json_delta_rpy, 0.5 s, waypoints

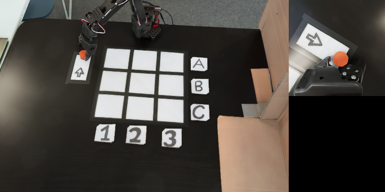R 133 -214 16, 19 -30 -94, -86 -52 -1, 58. Camera 739 43 787, -51 -3 -86, -7 100 1

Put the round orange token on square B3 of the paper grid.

{"arm": {"position": {"x": 1.8, "y": 2.9, "z": -1.0}, "grip": 0.01}}
